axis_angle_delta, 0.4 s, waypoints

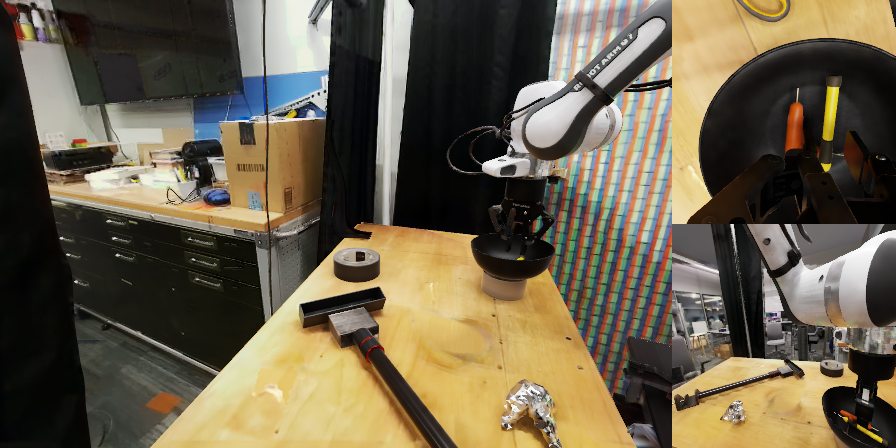R 451 -206 105, 2 0 -100, -98 20 -2, 28. Camera 385 609 420, 54 -78 -32, -83 -55 -4

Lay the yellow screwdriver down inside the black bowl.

position: -0.4 -0.1 8.6; rotation: -0.30 0.93 -0.23 1.1; gripper: 2.8
